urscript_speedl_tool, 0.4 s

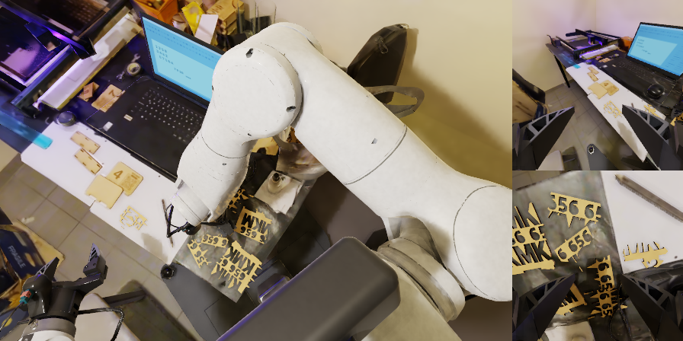R -106 812 137, 0 100 0, -69 0 73, 75. L -390 648 22, -26 59 76, 94 -1 33, 90. Camera 848, 0 95 32, 100 0 0

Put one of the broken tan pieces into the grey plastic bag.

speedl(in_tool([-0.003, 0.002, 0.023, 0.00, 0.00, 0.00]), a=5) # right
rq_move(43) # right
speedl(in_tool([0.000, 0.000, 0.000, 0.00, 0.00, 0.00]), a=5) # left
rq_move(0) # left
